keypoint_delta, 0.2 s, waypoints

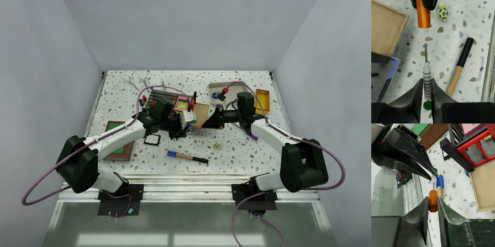R 86 684 375, -97 22 8, 21 66 73, 13. L -2 731 352, 76 64 11, 19 -6 -98, 11. Camera 860, 0 87 49, 100 0 0

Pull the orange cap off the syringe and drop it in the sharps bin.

R520500520503509509497491491 L500500499499500513502499492
